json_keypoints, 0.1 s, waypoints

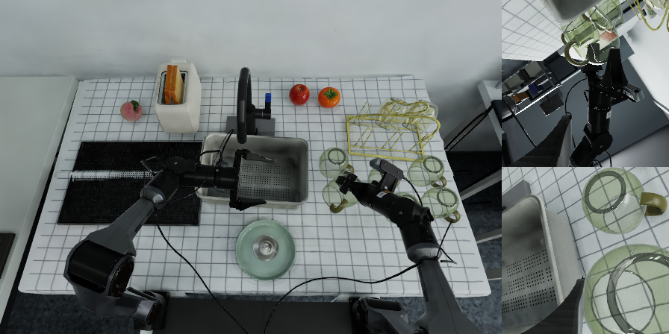R 315 -259 162, 57 24 -78, -26 -85 -46, 84. L 295 -10 243, 4 -96 -27, 83 -11 54, 99. Camera 9 -1 937, 42 3 -91, 3 -100 -2
{"right": {"points": [245.9, -288.5, 255.9, 328.4, -214.9, 185.9, 300.8, -303.3, 138.1]}, "left": {"points": [290.7, 105.9, 275.5, 345.3, -16.5, 275.7, 245.6, -2.8, 211.3]}}

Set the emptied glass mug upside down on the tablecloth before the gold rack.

{"right": {"points": [250.8, -297.4, 244.8, 329.3, -242.5, 165.8, 318.7, -300.7, 140.8]}, "left": {"points": [291.9, 106.0, 274.6, 346.4, -16.6, 274.7, 246.2, -2.6, 210.5]}}
